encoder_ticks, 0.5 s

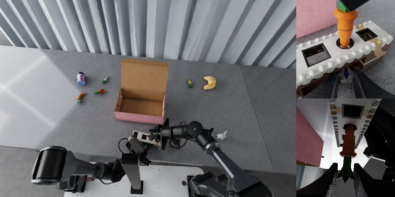R joints 24 69 -39 59 49 86, 187 -58 114, 18 76 -62, -98 18 -7, 21. L joints -86 95 -29 -62 -43 24, 160 -39 24, 68 -56 -47, -63 -77 1, 20. Camera -100 -31 834, 56 -1 -83, 3 -100 3
2315,2831,1603,2715,2607,3025,21,1070,3132,1720,1339,1554,2325,20

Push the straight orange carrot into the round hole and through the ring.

2316,2831,1603,2713,2607,3025,0,1078,3128,1720,1346,1553,2324,0
